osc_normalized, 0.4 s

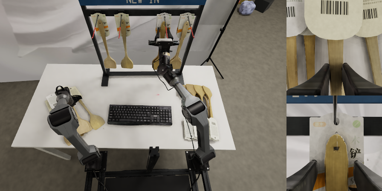R 589 -88 471, 92 0 38, 1 -100 -1, 47. L 336 511 75, 17 25 -95, 54 -84 -12, 17. Camera -146 24 1016, 51 0 -86, 0 -100 0

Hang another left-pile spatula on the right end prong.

[-0.016, 0.000, 0.003, 0.000, 0.000, 0.000, 0.01, -0.044, -0.271, 0.212, -0.129, -0.160, -0.168, 1.00]
